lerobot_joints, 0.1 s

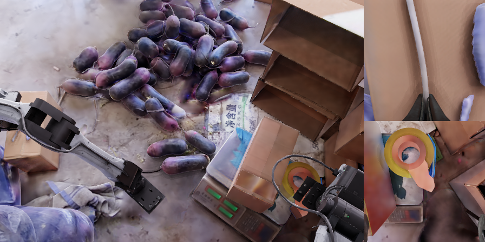R joints 8 75 86 -78 1 3, 275 -216 360, 39 3 -92, 8 -100 0, 97. L joints 111 128 113 -70 13 66, -125 689 189, 19 16 -97, 70 -71 2, 5. Camera -92 -48 1213, 32 28 -91, 66 -75 0
{"right_j1.pos": 8.0, "right_j2.pos": 75.3, "right_j3.pos": 86.4, "right_j4.pos": -77.8, "right_j5.pos": 1.3, "right_j6.pos": 2.8, "right_grip.pos": 99, "left_j1.pos": 110.9, "left_j2.pos": 128.0, "left_j3.pos": 113.3, "left_j4.pos": -70.4, "left_j5.pos": 13.4, "left_j6.pos": 65.7, "left_grip.pos": 5}

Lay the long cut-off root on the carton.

{"right_j1.pos": 8.0, "right_j2.pos": 75.3, "right_j3.pos": 86.4, "right_j4.pos": -77.8, "right_j5.pos": 1.3, "right_j6.pos": 2.8, "right_grip.pos": 100, "left_j1.pos": 110.8, "left_j2.pos": 128.0, "left_j3.pos": 113.8, "left_j4.pos": -70.5, "left_j5.pos": 13.6, "left_j6.pos": 66.1, "left_grip.pos": 24}
